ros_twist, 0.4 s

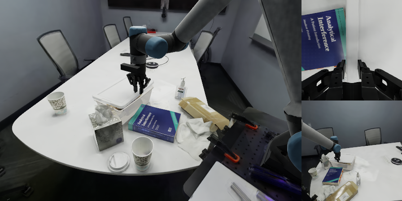R 647 47 165, 0 0 -100, 96 29 0, 24. Camera 143 480 548, 57 -60 -56, -70 -71 4

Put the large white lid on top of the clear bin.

twist: {linear: {x: 0.000, y: -0.001, z: 0.001}, angular: {x: 0.00, y: 0.00, z: 0.00}}
gripper: {position: 0.000}
